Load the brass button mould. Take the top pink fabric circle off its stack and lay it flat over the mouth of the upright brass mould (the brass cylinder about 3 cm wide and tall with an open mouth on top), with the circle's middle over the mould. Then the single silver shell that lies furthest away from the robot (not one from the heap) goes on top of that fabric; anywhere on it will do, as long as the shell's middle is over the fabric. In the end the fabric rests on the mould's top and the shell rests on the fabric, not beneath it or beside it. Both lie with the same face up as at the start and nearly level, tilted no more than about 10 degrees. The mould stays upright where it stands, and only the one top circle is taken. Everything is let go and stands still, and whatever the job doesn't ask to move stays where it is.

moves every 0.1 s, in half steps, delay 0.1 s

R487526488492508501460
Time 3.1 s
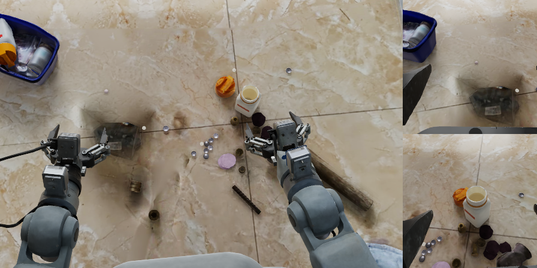C576 R535807336478559578596500527102e586748195 L429801330503556583600503494102e416750177

R474550479482518500460
R466550478482518502464
R466546482484516502483e460524513
R468556478480520500493e463524522
R464550480482516500500
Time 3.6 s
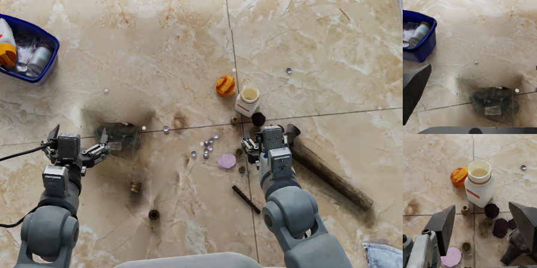C576 R529820331492571570600502510057e574754196 L429801330503556583600503494102e416750177

R462550479484516502500
R469558476482520500500e449522520
R466552478482516500500e469518526
R466550482482514500500
R468550480482518500500
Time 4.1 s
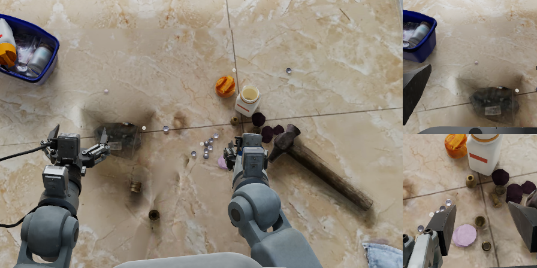C576 R522833325502581558600502494056e563759201 L429801330503556583600503494102e416750177

R468550478484518502500e461514525
R483530488490510501500e505510529
R491522495492506499500
R489522495492508499500
R483524490492508501500e497508524
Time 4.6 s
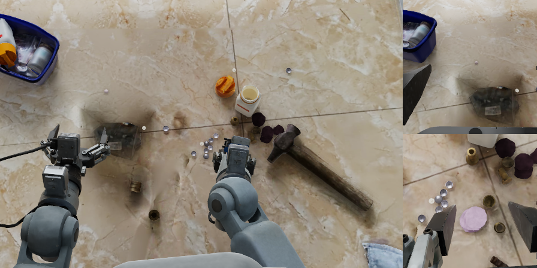C576 R517841321507587549599502483056e556762206 L429801330503556583600503494102e416750177

R489520493494506499500e514506530
R494514497496504498500
R490514497496504500500
R491514495496504502500e515504526
R493512495496504500500e526504533
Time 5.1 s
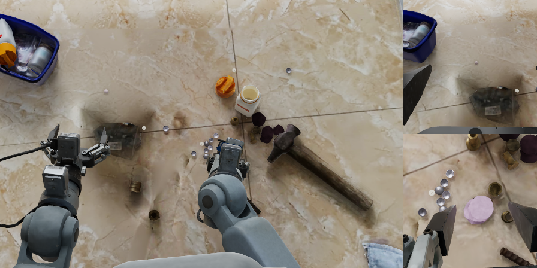C576 R514845319509589545598501478056e555763210 L429801330503556583600503494102e416750177

R498510500496502498500
R492506499
Re514502518
Re516500516
R503500504
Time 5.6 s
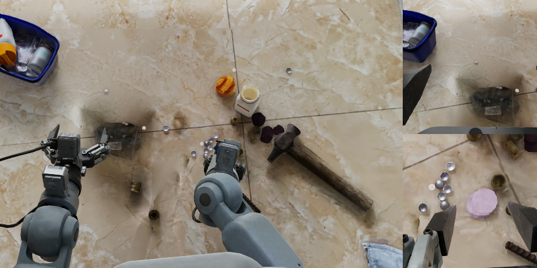C576 R513847318510590542597501476056e559763215 L429801330503556583600503494102e416750177

hold
hold
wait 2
R505520505500498500488
R507538507500496500488
R511542505500496498491e540498539
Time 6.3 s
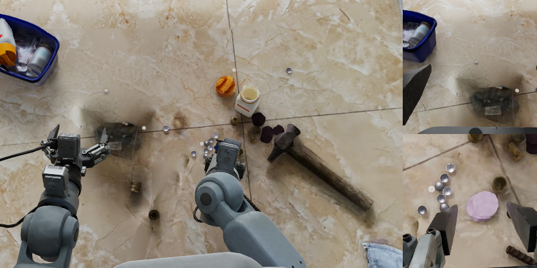C576 R514851320509590543597501478047e561763217 L429801330503556583600503494102e416750177

R509534505500496498500e545498544
R509526507500494498500
R502518504
R502516500
R500514500e523496529
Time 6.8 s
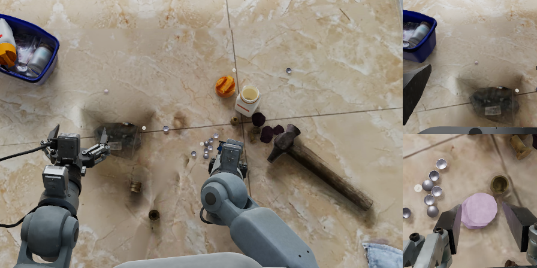C576 R515856321508590543598501480044e567763223 L429801330503556583600503494102e416750177

R500516500e526496533
R504514502
R500512498
R500512498
R500506500
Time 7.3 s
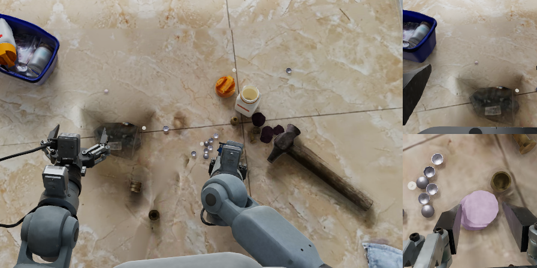C576 R516860320508590543598501480044e570763227 L429801330503556583600503494102e416750177

Re507498511
Re507498511
hold
hold
hold
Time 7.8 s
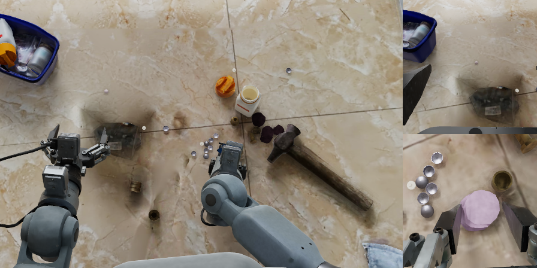C576 R515860320508590543598501480044e571763228 L429801330503556583600503494102e416750177

R500500500500500498489
R500500500500500500489
R498500502500500500492
hold
hold
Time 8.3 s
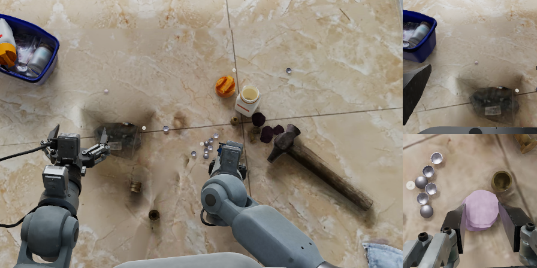C576 R516860321509590543598500480035e571763228 L429801330503556583600503494102e416750177

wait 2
R498492500
R500482500
R498444500
R502412500
R497434506e524494501
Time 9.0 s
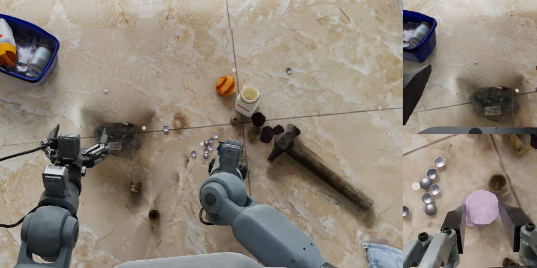C576 R516854320509590542598499480035e572762228 L429801330503556583600503494102e416750177

R498474504e517496508
R504498500
hold
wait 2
R482494486500484500500
R461490471500468500500
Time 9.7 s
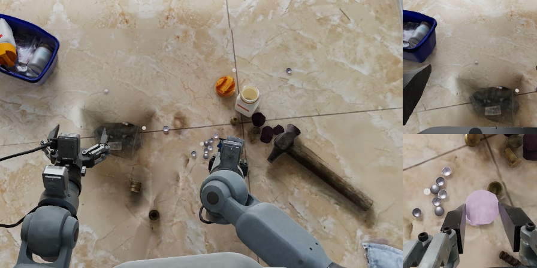C576 R515848320508590543598500482035e575761228 L429801330503556583600503494102e416750177

R449490460500462500500
R449492458500462500500
R449492458500462500500e543482531
R450494460500462500500e543482544
R448494463500460500500
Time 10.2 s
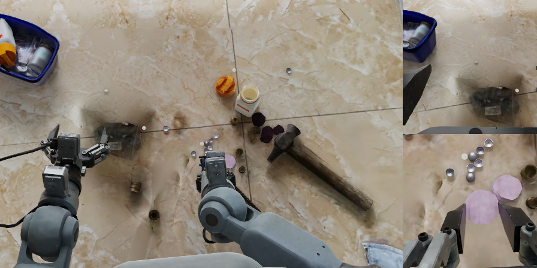C576 R503846310494590543599500514035e583758232 L429801330503556583600503494102e416750177

R447494459500460500500
R450496460500462500500
R450498460500462500500e521482557
R450500462500462500500e518482569
R450500464502460500500
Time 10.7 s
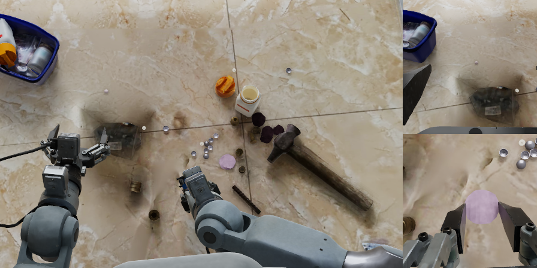C576 R489845299478590537587501549035e588755243 L429801330503556583600503494102e416750177

R471500476502476500500
R478504479500480500500
R472504479500476500500e501484559
R471504476500476498500e498482568
R487502490502486498500
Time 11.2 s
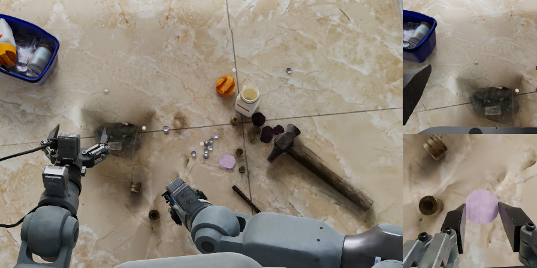C576 R481846293470590532574501567035e589752253 L429801330503556583600503494102e416750177

R487504490500490500500
R485506488500488500500e493488539
R485504488500488498500e492484549
R487502492502488498500
R485502492502490500500
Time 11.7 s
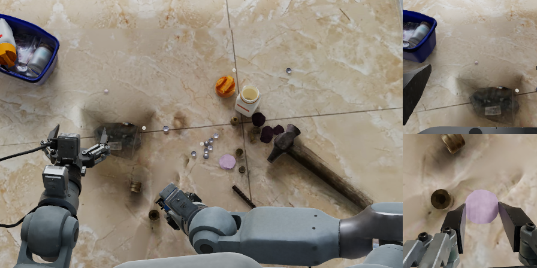C576 R478846290468590529568500573035e588749262 L429801330503556583600503494102e416750177

R487504490500490500500
R487502490500490500500e489486541
R491502495500494500500e488482547
R496500502
hold
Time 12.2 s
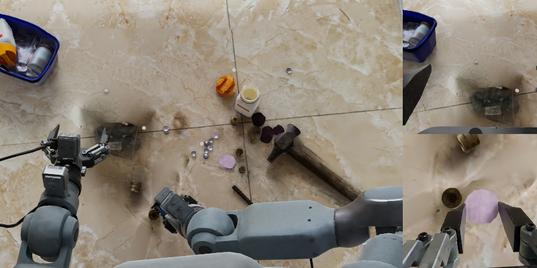C576 R475847288466590527563501577035e586747269 L429801330503556583600503494102e416750177

hold
hold
R477508489
R462514479
R459516473
R472516481e468506516
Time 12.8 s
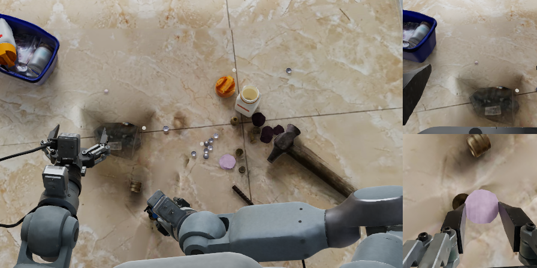C576 R469849285466590527563500578035e581749270 L429801330503556583600503494102e416750177

R478512485e471500523
R485506492
R494510497
R500516500
R500518500e490494515
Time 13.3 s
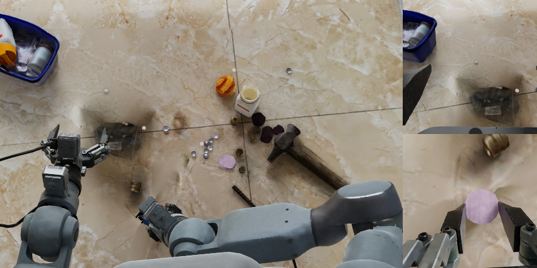C576 R466851284466590527563500578035e576750272 L429801330503556583600503494102e416750177

R498514498e490494519
R500510502
R500510500
R500510498
R498506498
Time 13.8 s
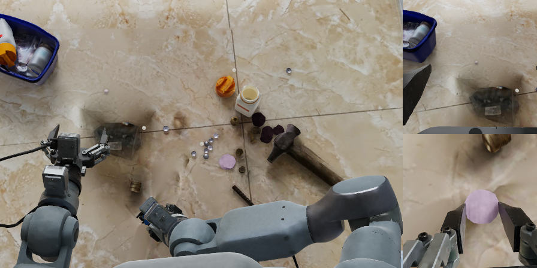C576 R466854284466590527563500578035e575750274 L429801330503556583600503494102e416750177

R498504498500498500512e495496509
R498502498500498500512e497496510
R500500500500500500509
hold
hold
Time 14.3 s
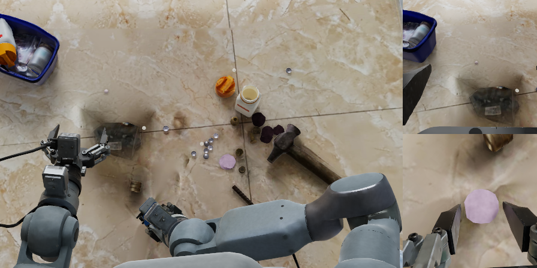C576 R466855284466590527563500578046e574749275 L429801330503556583600503494102e416750177

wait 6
R500480500
R500458500
R522464521500504500494
R543480542502510502494
R560492554502516500495
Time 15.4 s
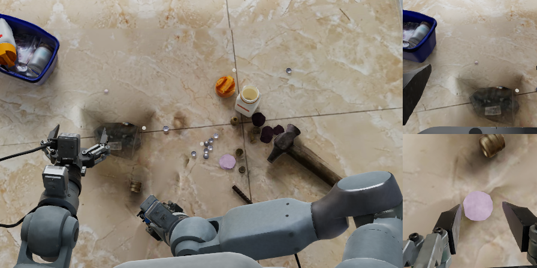C576 R469849285466590528565501576043e577747275 L429801330503556583600503494102e416750177

R535494530502510500500
R535492528502508500500
R550492534500510500500e536478502
R567494546500514500500
R537494531502510500500
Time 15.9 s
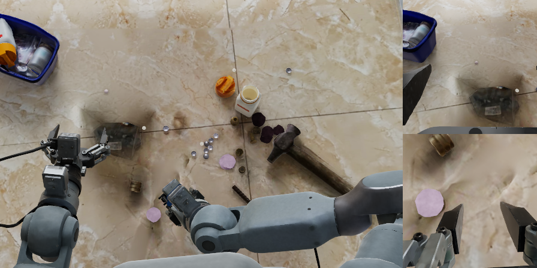C576 R483848296470590532573500568040e588742275 L429801330503556583600503494102e416750177

R537496525502510500500
R549496530500512502500
R570498541500514500500
R541496527502508500500
R537496525502508500500
